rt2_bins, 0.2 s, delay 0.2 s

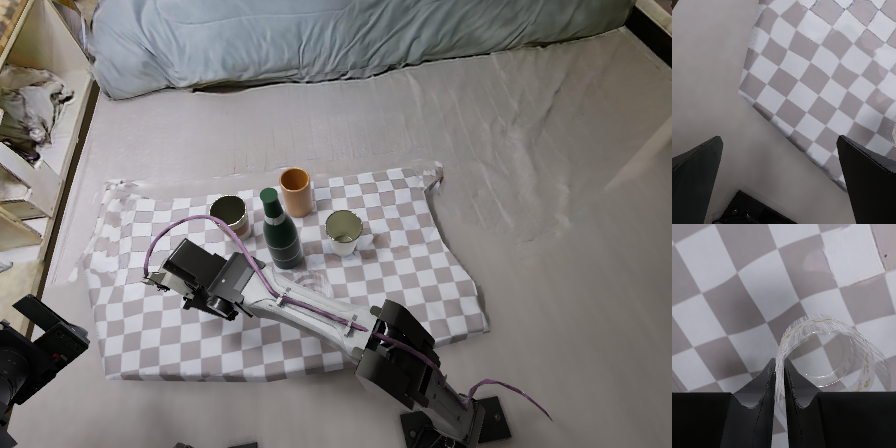R 289 179 56, 20 47 -86, 92 -40 0, 6. L 205 387 224, 61 33 -72, 55 -83 9, 87. Camera 57 -17 755, 48 -8 -87, -16 -99 0

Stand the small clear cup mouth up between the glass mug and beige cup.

0 128 128 128 128 128 128 255 128 128 128 128 128 128 0
